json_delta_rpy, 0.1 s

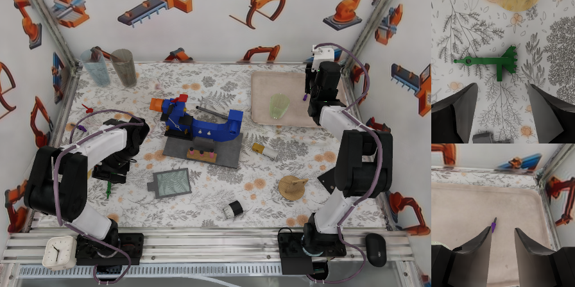R 517 -361 187, 93 -20 -31, -14 -96 23, 28. L 226 316 58, 0 62 -79, 100 4 4, 64. Camera -172 7 954, 49 -2 -87, -1 -100 2

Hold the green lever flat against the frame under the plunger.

{"right": {"position": {"x": 4.9, "y": -1.1, "z": -12.6}, "rotation": {"roll": 1.2, "pitch": -0.2, "yaw": -1.2}}, "left": {"position": {"x": -0.6, "y": -0.3, "z": -0.2}, "rotation": {"roll": 0.0, "pitch": 0.2, "yaw": 0.1}}}
